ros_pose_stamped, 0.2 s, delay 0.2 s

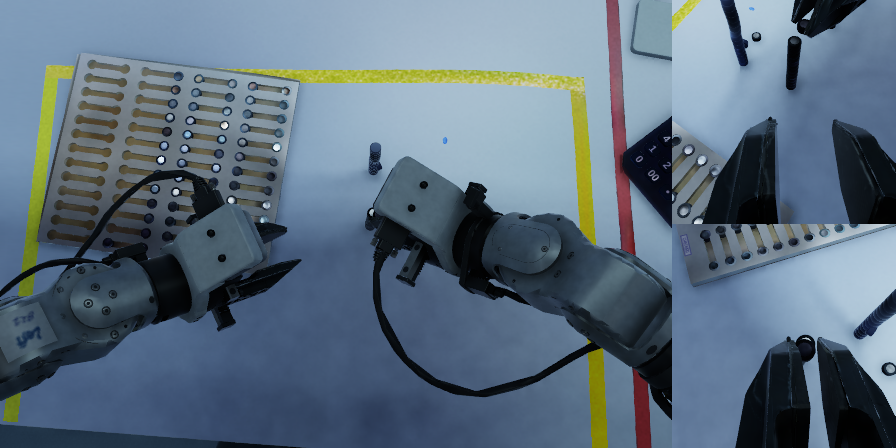R 279 -25 85, 32 66 -68, 90 -44 -1, 9. L 244 64 102, 38 -73 -57, -89 -46 1, 25. Camera 155 -1 689, 19 3 -98, 3 -100 -3
right_pose: {position: {x: 0.2788, y: -0.0247, z: 0.0848}, orientation: {x: -0.778, y: -0.485, z: -0.337, w: 0.214}}
right_gripper: {position: 0.0095}
left_pose: {position: {x: 0.2436, y: 0.0639, z: 0.1024}, orientation: {x: 0.759, y: -0.458, z: 0.394, w: 0.243}}
left_gripper: {position: 0.0252}

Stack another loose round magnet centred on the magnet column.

right_pose: {position: {x: 0.2830, y: -0.0189, z: 0.0807}, orientation: {x: -0.781, y: -0.485, z: -0.334, w: 0.209}}
right_gripper: {position: 0.0000}
left_pose: {position: {x: 0.2434, y: 0.0638, z: 0.1022}, orientation: {x: 0.759, y: -0.458, z: 0.394, w: 0.243}}
left_gripper: {position: 0.0251}
